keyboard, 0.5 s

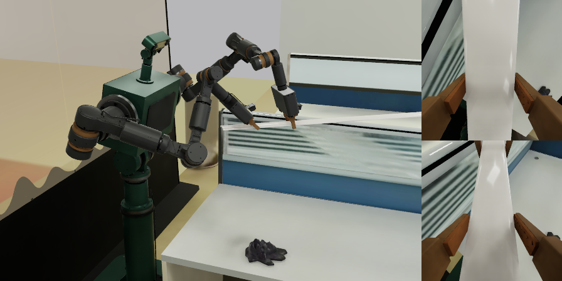R 165 594 1800, 69 70 18, 25 0 -97, 46. L 311 599 1833, 28 96 8, 24 1 -97, 46. Base. Camera 939, 0 34 94, 100 0 0

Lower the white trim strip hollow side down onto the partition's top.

R> d1 f2 x38 L> d1 f2 x38
